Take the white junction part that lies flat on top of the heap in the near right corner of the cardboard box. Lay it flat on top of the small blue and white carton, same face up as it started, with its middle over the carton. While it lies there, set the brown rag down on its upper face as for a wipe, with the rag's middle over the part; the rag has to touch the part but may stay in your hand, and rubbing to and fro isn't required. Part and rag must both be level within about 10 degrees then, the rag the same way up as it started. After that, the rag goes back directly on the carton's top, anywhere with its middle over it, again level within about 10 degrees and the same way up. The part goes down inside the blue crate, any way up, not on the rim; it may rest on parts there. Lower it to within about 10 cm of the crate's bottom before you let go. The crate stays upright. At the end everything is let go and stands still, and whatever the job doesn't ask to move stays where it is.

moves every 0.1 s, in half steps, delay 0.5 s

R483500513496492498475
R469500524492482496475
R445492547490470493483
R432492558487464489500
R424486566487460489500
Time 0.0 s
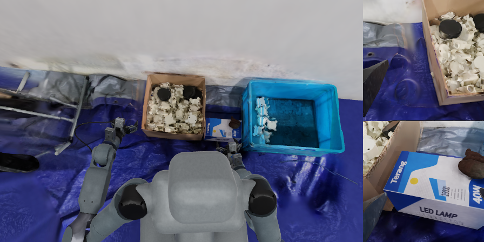C572 R562831331487558580599499517102e592755189 L424798353518562577598498478102e397748206

R422486568487458489500e591548660
R426492568487458489500e685474757
R428496566487458487500
R436514562483454481500e618396811
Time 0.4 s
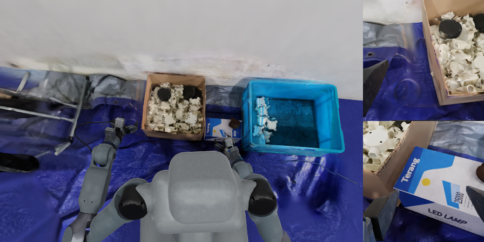C572 R554833336478566572595497532078e599761199 L424798353518562577598498478101e397748206

R440520569483454479500e547392789
R448532569485458481500e496408742
R454540569487460481500e464424702
R471536558491472485500e456452636
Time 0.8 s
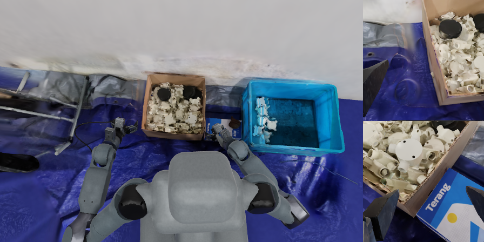C572 R537830349462574556582498557078e620765236 L424798353518562577598498478101e397748206

R480530539493482490500
R495520518496492496500
R500506508
R504504498
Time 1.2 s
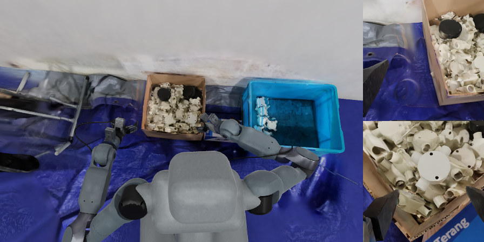C572 R522834358455583534561500579078e631750284 L424798353518562577598498478101e397748206

hold
hold
R498518500
R494532500
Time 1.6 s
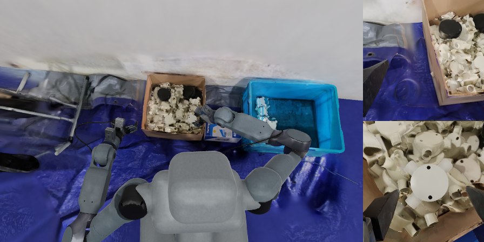C572 R518838365456586526552500586078e624745301 L424798353518562577598498478101e397748206

R486548501
R482554507e470502532
R484546507e472492538
R491534512
R491524510
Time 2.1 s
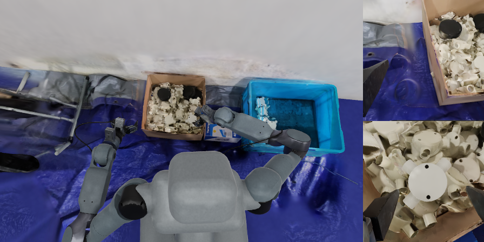C572 R518840366456586526552500586078e623745301 L424798353518562577598498478101e397748206

R494518508
R498510502e491490518
R498504500e495488516
hold
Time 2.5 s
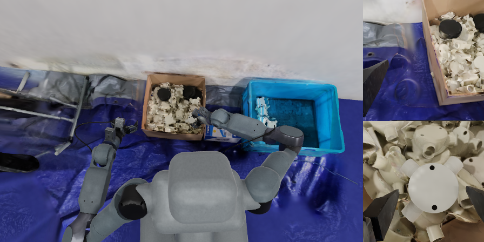C572 R514849366456586526552501586078e619746306 L424798353518562577598498478101e397748206

hold
hold
hold
R498500500500500500460
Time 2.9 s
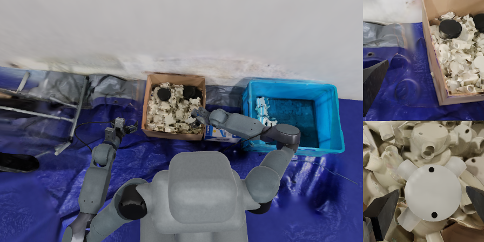C572 R513852367457586526552500586078e616746308 L424798353518562577598498478101e397748206

R500500500500500500460
R500500500500500500460
R500500500500500500460
R500500500500500500460
R500500500500500500460
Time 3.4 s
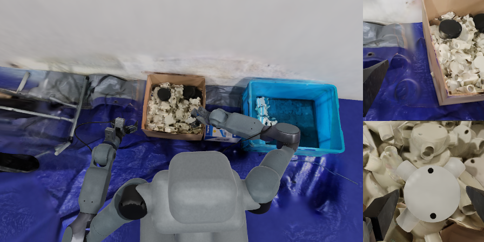C572 R513852368457586526552500586072e616745309 L424798353518562577598498478101e397748206

R500480500
R500458500
R506424500
R510400501502502500490e536440506
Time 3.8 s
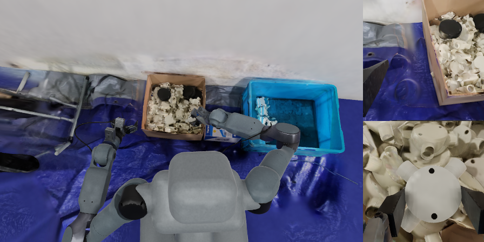C572 R513852368457586526552500586059e617745309 L424798353518562577598498478101e397748206

R545412489502508500490e555432485
R578436472502512500490
R605476458498516500490
R603490456500516500490
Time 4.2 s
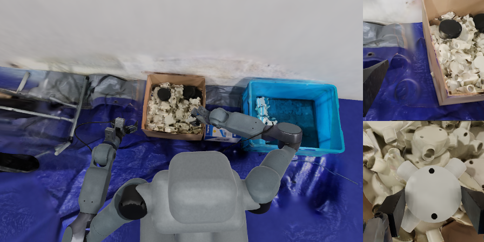C572 R514847367457587525552501586059e619743308 L424798353518562577598498478101e397748206

R603512458500516500490e554460433
R599528458498516500490e544464438
R570560470498512500490
R537584482500506500490
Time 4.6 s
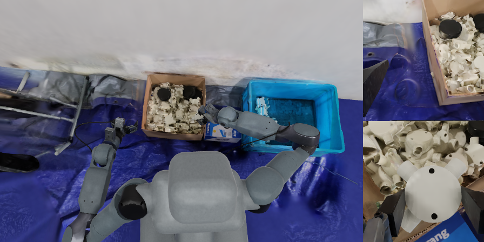C572 R526832364459586529558500581059e630731302 L424798353518562577598498478101e397748206

R517580487
R508560492
R502538500
R502528498
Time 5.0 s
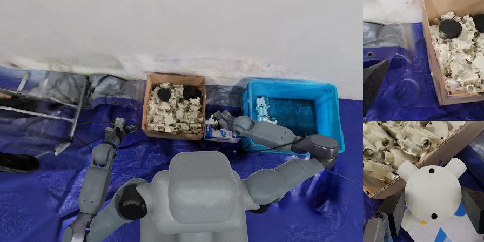C572 R547837357463586535568500573059e640726290 L424798353518562577598498478101e397748206

R502514498
R500506498
hold
hold
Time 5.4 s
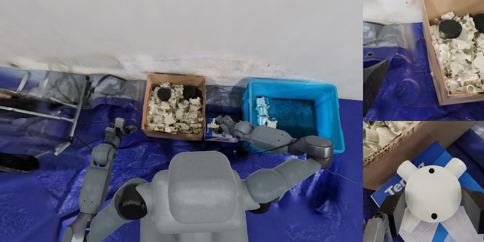C572 R549849356463586535568500573059e638729290 L424798353518562577598498478101e397748206

hold
hold
hold
hold
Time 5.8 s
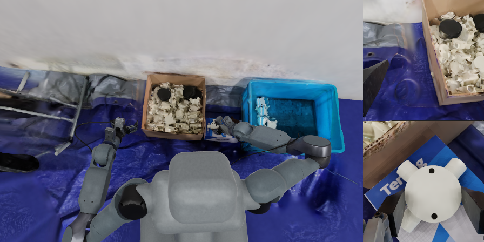C572 R549852356463586535569500573059e638731291 L424798353518562577598498478101e397748206

hold
R500500500500500500527
R500500500500500500527
R500500500500500500523
R500500500500500500507
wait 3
R504480496
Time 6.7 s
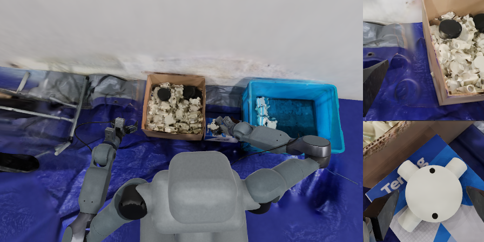C572 R549852356463586535568500573081e638731291 L424798353518562577598498478101e397748206

R506458492
R530434498496496496500
R548420501494490492500
R583444519491482483500
R603474524485476475500
R612492531486480473500
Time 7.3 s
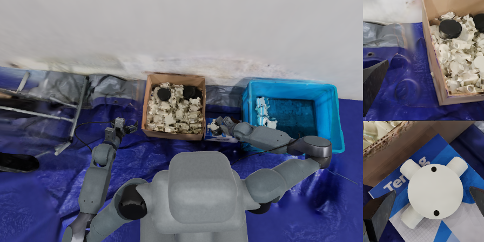C572 R550849354463587534568500573084e639728289 L424798353518562577598498478101e397748206

R605498528485482477500
R577502521489486483500
R557500519493492488500
R530500508496496494500
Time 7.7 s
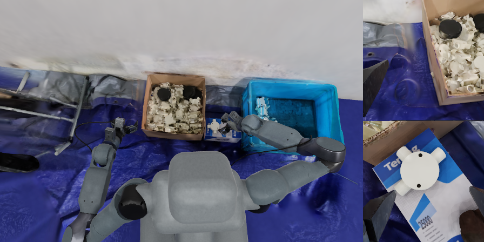C572 R565838355470593521557500582084e643719287 L424798353518562577598498478101e397748206

R512498505e497488510
Re498490508
hold
hold
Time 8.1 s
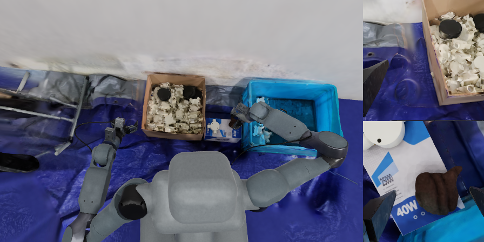C572 R581838358480597510547500588084e642715290 L424798353518562577598498478101e397748206

hold
R500514500
R502530498
R502548496
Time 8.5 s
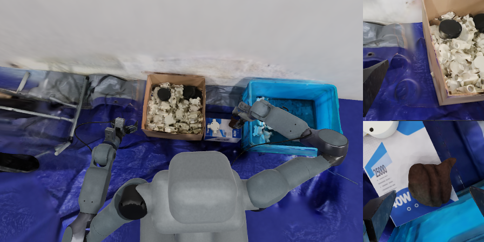C572 R582838359481598510547500588084e641714292 L424798353518562577598498478101e397748206

R502554498
R500546498
R502538498e485504525
R500526500e487498525
R504518502
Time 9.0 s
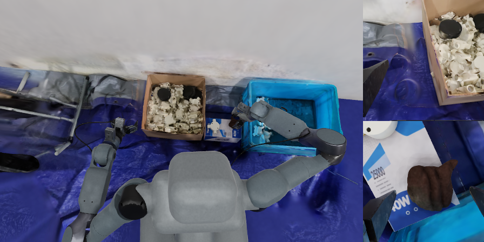C572 R582842359481598511547500588084e641715293 L424798353518562577598498478101e397748206

R504510504
R502504500
hold
hold
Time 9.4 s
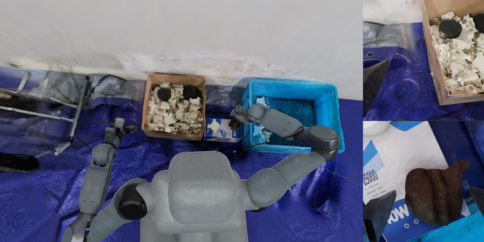C572 R581850359480598510547500588084e638718297 L424798353518562577598498478101e397748206

hold
hold
hold
hold
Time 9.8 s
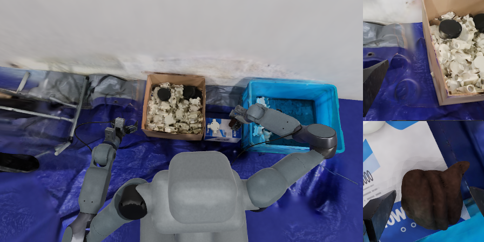C572 R581852360481598510547500588084e637718299 L424798353518562577598498478101e397748206

R502502498498500498460
R502502500500500498460
R498500502500500500460
R498500502500500502460
R498500500500500502460
R500500500500500500460
R500478500
R500456500
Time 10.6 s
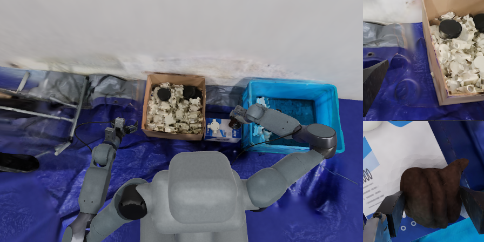C572 R581852359482598510547500588060e637718299 L424798353518562577598498478101e397748206

R472438502
R442430499
R402452494
R384480491e465490556
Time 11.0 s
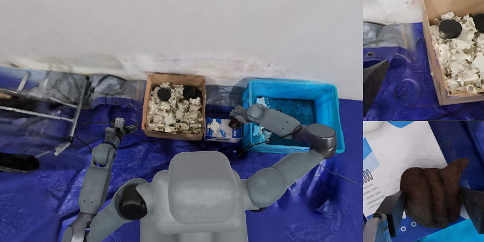C572 R581851359482598509547500588060e637717298 L424798353518562577598498478101e397748206

R381500483e450486575
R401504486
R436518490
R460528494
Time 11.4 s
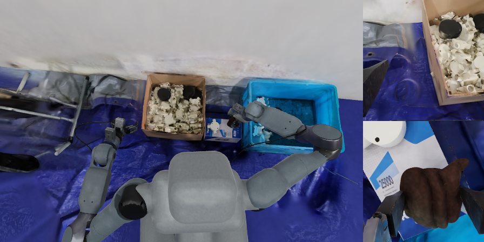C572 R575841358482598510548500588060e638714298 L424798353518562577598498478101e397748206

R484530499e470492532
R492522504e472480532
R506512508
R506508504
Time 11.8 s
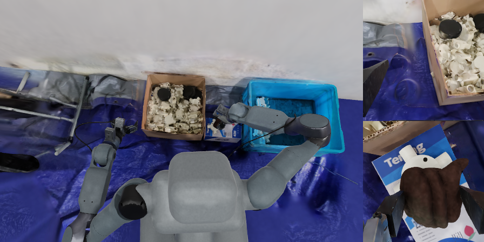C572 R553841355481598510548500588060e630713310 L424798353518562577598498478101e397748206

R502506504e481478521
R500506504e476470527
R504502504
R504500504
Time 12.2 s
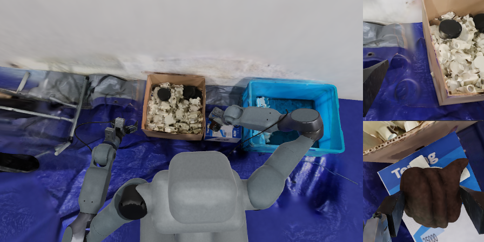C572 R549846354481598510547501588060e624713315 L424798353518562577598498478101e397748206

hold
hold
R504482502
R508466502
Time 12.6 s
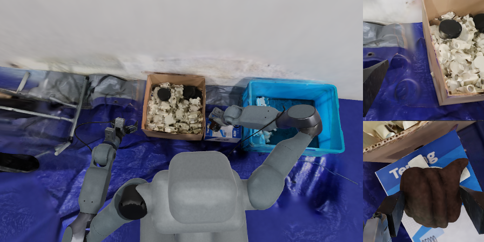C572 R549847355481598510547500588060e621710318 L424798353518562577598498478101e397748206

R536462498
R567470492e528444474
R593488489e532448468
R601498492
R585524491
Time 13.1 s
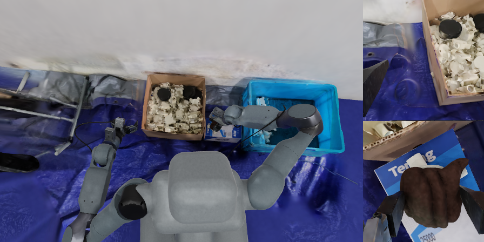C572 R550845355482598510547500588060e622708318 L424798353518562577598498478101e397748206

R560540496
R530544496
R516542497
R502530502
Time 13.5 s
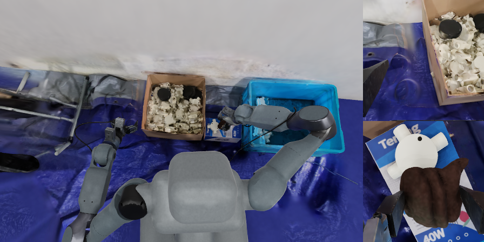C572 R564841353481598510547500588060e628700313 L424798353518562577598498478101e397748206

R500520502
R496508504
R494502504e492496508
R494498504e494496508
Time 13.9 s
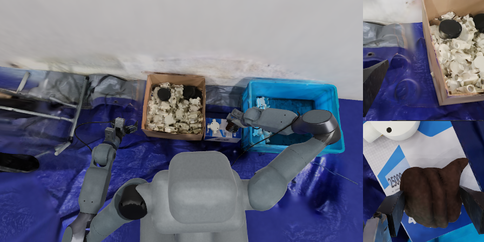C572 R575849352481598510547500588060e630702310 L424798353518562577598498478101e397748206

R498498504
hold
R498498502500500500521
R498498502500500500521
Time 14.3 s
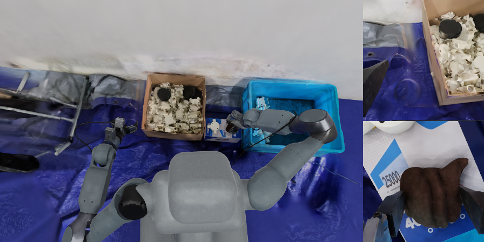C572 R576852352482598510548500588060e629704311 L424798353518562577598498478101e397748206

R498498502500500500518
R498500502500500500506
hold
hold
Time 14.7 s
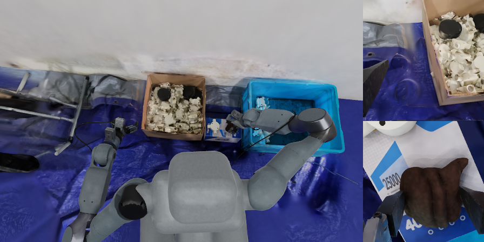C572 R576852352482598510548500588062e628703312 L424798353518562577598498478101e397748206

hold
hold
R500480500
R500462498
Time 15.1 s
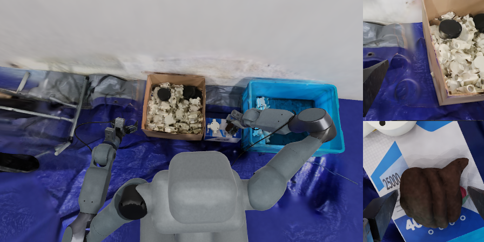C572 R576852352482598510548500588080e629702311 L424798353518562577598498478101e397748206

R492438498504502504500
R482424495506506508500
R450446497511516519500
R420474497517524525500
R414496491517524525500
R416502491515522525500
R436502492511516521500
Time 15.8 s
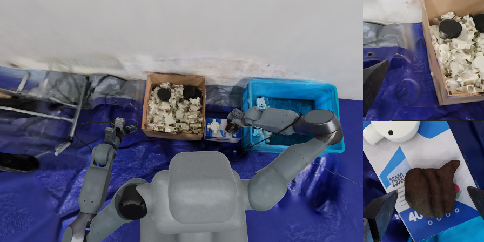C572 R575843353481597512549499587080e632699308 L424798353518562577598498478101e397748206

R454502493509512515500
R478500497506506506500
R490500493e504510492
R496498500e504508492
